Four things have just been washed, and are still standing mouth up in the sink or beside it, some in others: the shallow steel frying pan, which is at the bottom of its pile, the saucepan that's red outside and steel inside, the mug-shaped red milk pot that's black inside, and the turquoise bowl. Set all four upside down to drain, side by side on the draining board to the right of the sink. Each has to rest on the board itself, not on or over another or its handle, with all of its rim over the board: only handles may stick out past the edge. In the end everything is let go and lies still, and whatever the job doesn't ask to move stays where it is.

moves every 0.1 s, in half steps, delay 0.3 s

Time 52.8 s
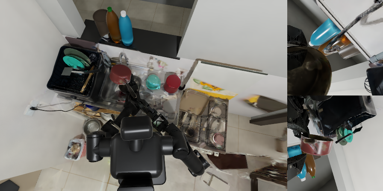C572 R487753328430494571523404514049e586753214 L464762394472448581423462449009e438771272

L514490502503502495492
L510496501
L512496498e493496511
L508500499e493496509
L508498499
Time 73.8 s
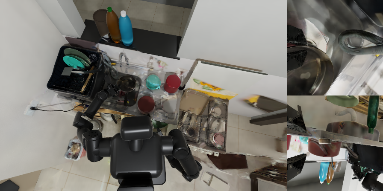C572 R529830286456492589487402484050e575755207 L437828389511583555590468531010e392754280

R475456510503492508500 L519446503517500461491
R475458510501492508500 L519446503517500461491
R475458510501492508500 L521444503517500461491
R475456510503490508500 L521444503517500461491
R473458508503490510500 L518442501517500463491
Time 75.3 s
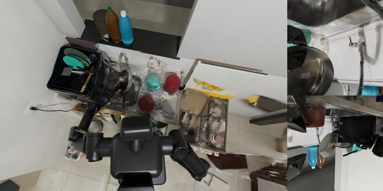C572 R513803294442477578509403478050e587749209 L452797382568514572517401503010e387759259

R469460512504490512500 L514434498517500461491
R469460512504490512500 L514434500517500461491
R469458512504490512500 L516430500518500459491
R471458510504490512500 L514430498516500459491
R471458510504490512500 L514430498517500461491
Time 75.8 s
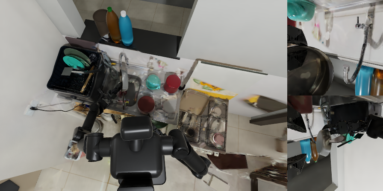C572 R505794297438469572521405477050e589750212 L455785379568482571484402491010e392763259

R469460510502490512500 L512428496519500461491
R469458510504490512500 L514428496519502461491
R471458510503490510500 L512428496517502463491e548516522
R471458510503492510500 L512426496517500461491e551516519
R471458508504492512500 L504424497516498459491
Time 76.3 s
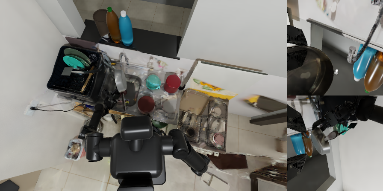C572 R498784299435461566532408477050e589752216 L459772376557451566451415480010e401767263

R469458510504490512500 L507426495517500461491
R469456512504490512500 L509424493519502461491
R469456512504492512500 L511424492519502461491
R469456510504492512500 L511424494517502461491
R469458512504492512500 L511424492517502461491
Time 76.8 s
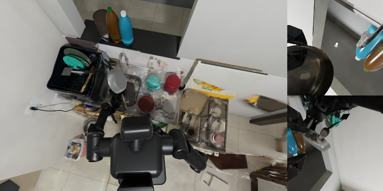C572 R490774302434454559542412478050e588755220 L461757373538428558426439472010e412770267

R471460520503494508500 L511426492517502461491
R471462524503496506500 L511426492515502462491
R480470519 L507440495512500472491e518492526
R486480514 L503456495510500482491e501490524
R489488510 L509466495509502491491
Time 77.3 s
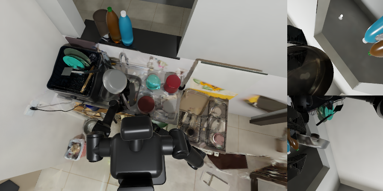C572 R483765306434448554550416479050e586758224 L464742370512413547410470468010e423770273

R493490507 L504470497507500489491
R495490507 L502472500507500489491
R495490505 L502474498507500491491e493490519
R495490505 L502476498505500493491e487488520
R493492505 L508476497505500495491
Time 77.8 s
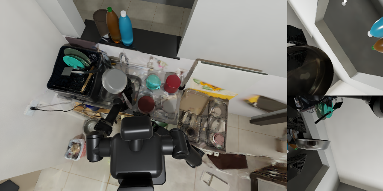C572 R480762309434447553551416479050e584760226 L465735369500410543407484468010e426769276

R493492505 L504476497507500493491
R496494503 L500478500505500493491
R498494500 L500482500
R498496500 L500486500e495496509
L498488500e495494509
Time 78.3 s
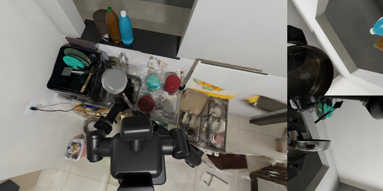C572 R479761310434447553551416479050e583761227 L465733369495409541406490468010e425768279

L500486500
L498484500
L500488500
L500494500
hold
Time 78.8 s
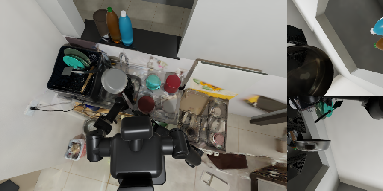C572 R479760310434446553551417479050e583761227 L465732369495409541406491468010e425768279

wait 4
R490482512495502497500
R481464523491504495500
R480452527491504495500
R480454527491504495500
R480462531496504499500
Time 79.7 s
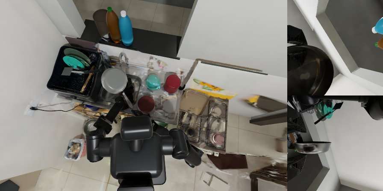C572 R477758312433449555549415481050e583761226 L465731369494409540406492467010e425768280

R480472533
R482480531
R485484524
R490490516
R492492513
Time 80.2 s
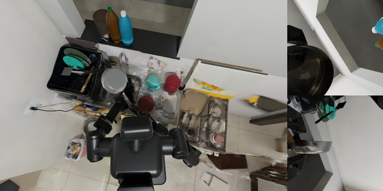C572 R471750319433454559547413485050e580763227 L465731369494409540406492467010e425768280

R492494513
R493494511
R495496509
R495496509
R495498507
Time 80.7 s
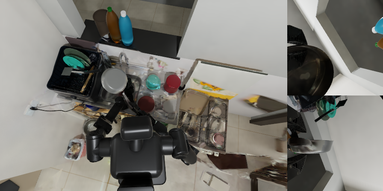C572 R469747323434454559547413484050e577766229 L465731369494409540406492467010e425768280

R495498505
R495498507
R497500505
R498500502500500500460
R500502500500500500460
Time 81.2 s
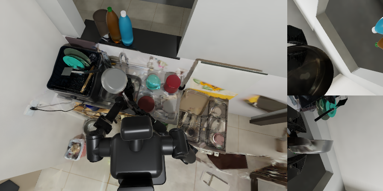C572 R468746325434454559547413484050e575766231 L465731369494409540406492467010e425768280

R500502500500500500460
R500502500500500500478
R498504500498500498485
R498504500498500498485
R500504500500500498485
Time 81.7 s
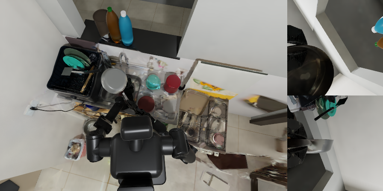C572 R467745325434453559547413484016e575767231 L465731369494409540406492467010e425768280

hold
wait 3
L502500500500500502536
L502500500500500500536
R502496500 L496500501500500498530
R502490500 L494500501500498498513
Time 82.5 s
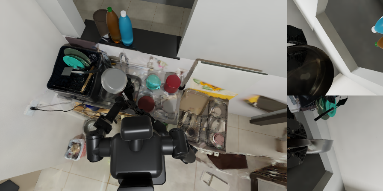C572 R467746325434454559546413484016e575767231 L465731369494408540406492467012e425768280

R502490500 L496502503
R502490500
R500492500
R500492500
R500494500 L491528495
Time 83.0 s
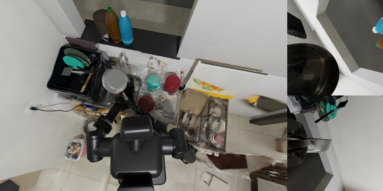C572 R467747325433455559546412485015e575767231 L466730369494408540406492467045e425767280

R500496500 L486552490
L486568490
L486568490
L491562491
R515512494500504498490 L477538507485506506505
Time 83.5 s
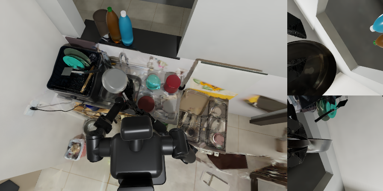C572 R467746325433454559546413484015e575766231 L463737367493408539406493466045e424767280

R531524488497508496490 L459520522471510510505
R544542484495512493490 L442520518471508508500
R551550479497514490490 L448522516473508506500
R538540484497510492490 L467514509482506505500
R538540482495510493490 L469516508482506505500
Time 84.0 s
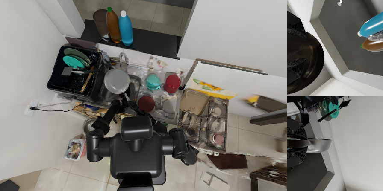C572 R471749324435455562545412483015e577765228 L456748369499414552405484473048e420768277

R548544479497514492490 L468518517476510503500
R544544482497512492490 L467518513480508503500
R544548480495512493490 L471516506480506505500
R551550479495516491490 L471514506475506506500
R544548480495512491490 L474512502479506505500
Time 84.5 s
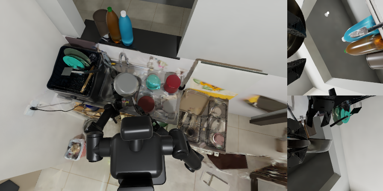C572 R482758320440460569538410480015e582759219 L447752374506427568404477484049e408769267

R544546480495512493490 L491506495492504503500
R551548479495514493490 L499502496e508506487
R544546480495512493490 Le514510488
R543546478495512491490 L496504499
R551548477495516491490 L498504498
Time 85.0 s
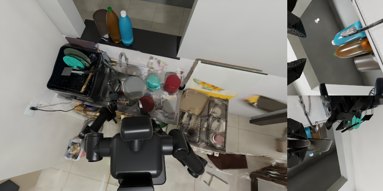C572 R494767315447464577530407478015e584753212 L442754376512437577404472491049e399767260

R545546477495514493490
R543544478493514493490
R551546479493516493490
R546542479493514495490
R544544480493514493490 Le513508490
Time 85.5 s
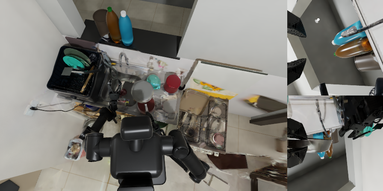C572 R506777310455470584522405478015e584748206 L441754376511437577404472491049e401768259

R551546477493516493490 Le515508490
R545542477493514495490
R545542477493512493490
R551546477493514493490
R546542479493514493490
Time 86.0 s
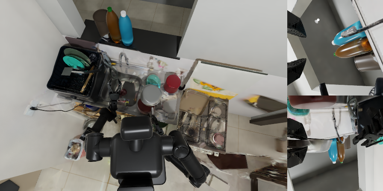C572 R518787306466476591515403480015e583745201 L441755375511437577404472491049e402769258

R543542478491514495490
R551544475491516495490
R547542475491514493490 Le515508490
R545540475489512493490 Le515508490
R551544473487512494490 L496502501
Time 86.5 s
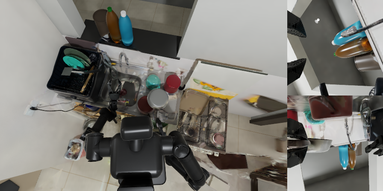C572 R529797301477483596510402485015e580743198 L441754376511437577404472491049e403769258

R545540475489510493490
R541544476489506492490
R541546476487502492490
R539544476487500492490
R522524485493498493490
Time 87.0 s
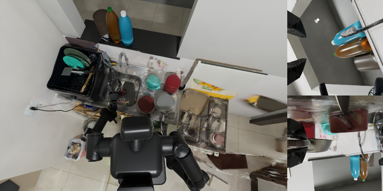C572 R540807295487493599505400493015e579741195 L441755375511437577404472491049e404770257

R509526491 Le513506490
R505532495 Le513506490
R504532497 L496500501
R502524500
R500520498
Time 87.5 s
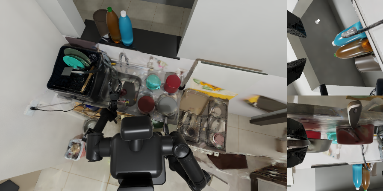C572 R546815292487499599501400500015e580741195 L442755376512437577404472492049e405770257

R500516498
R502514498
R502514498
R502514498 Le513506492
R501512496 Le513506492
